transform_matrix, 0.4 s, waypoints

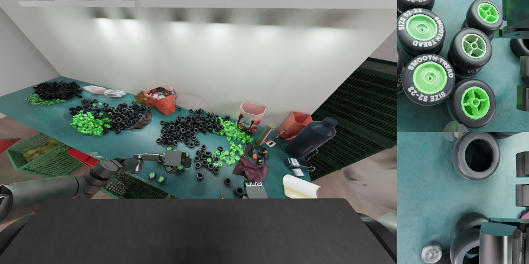R 222 -313 48, 0 0 -100, -82 57 0, 56, tips -59 -59 141, -73 -122 140, -50 -142 139, -6 -90 64. L 404 121 72, 2 5 -100, 43 -90 -4, 56, tips -57 79 132, -67 140 126, -46 169 130, -11 105 32. Base. Camera 59 -1 832, 66 -1 -75, 0 -100 0
right matrix: -0.574 -0.819 0.004 0.222 -0.819 0.574 0.001 -0.313 -0.003 -0.003 -1.000 0.048; gripper: 0.056; thumb: -0.059 -0.059 0.141; index: -0.073 -0.122 0.140; middle: -0.050 -0.142 0.139; ring: -0.006 -0.090 0.064
left matrix: 0.904 0.427 0.020 0.404 0.426 -0.903 0.053 0.121 0.041 -0.040 -0.998 0.072; gripper: 0.056; thumb: -0.057 0.079 0.132; index: -0.067 0.140 0.126; middle: -0.046 0.169 0.130; ring: -0.011 0.105 0.032
base: 0.000 0.000 0.000

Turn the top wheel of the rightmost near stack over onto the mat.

right matrix: -0.576 -0.818 0.002 0.222 -0.818 0.576 0.003 -0.313 -0.004 0.000 -1.000 0.019; gripper: 0.057
left matrix: 0.904 0.427 0.013 0.406 0.426 -0.903 0.054 0.119 0.035 -0.043 -0.998 0.043; gripper: 0.057
